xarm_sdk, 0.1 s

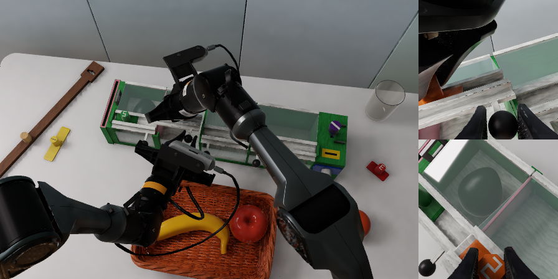R 434 97 152, 22 47 -86, 62 -74 -24, 17. L 372 53 142, 91 -22 -36, -28 -95 -14, 18. Camera 20 -35 939, 41 5 -91, 12 -99 0
right.set_servo_cartesian([434.4, 96.7, 152.1, -164.2, -27.2, 32.6])
right.set_gripper_position(142)
left.set_servo_cartesian([372.4, 53.2, 141.6, -159.2, -67.4, -35.7])
left.set_gripper_position(149)

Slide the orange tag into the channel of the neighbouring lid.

right.set_servo_cartesian([433.5, 91.8, 151.8, -164.3, -27.1, 32.6])
right.set_gripper_position(77)
left.set_servo_cartesian([372.3, 53.2, 141.5, -159.3, -67.4, -35.6])
left.set_gripper_position(96)
